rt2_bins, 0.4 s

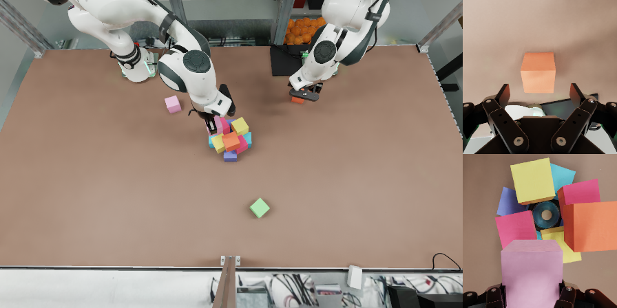R 444 -73 191, 1 -1 -100, 94 33 1, 55. L 202 366 101, -28 12 -95, -33 -95 -2, 88. Camera 830 28 935, -33 -2 -94, 0 100 -2

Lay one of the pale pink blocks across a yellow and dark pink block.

0 127 129 120 127 128 128 211 128 128 128 128 128 128 1
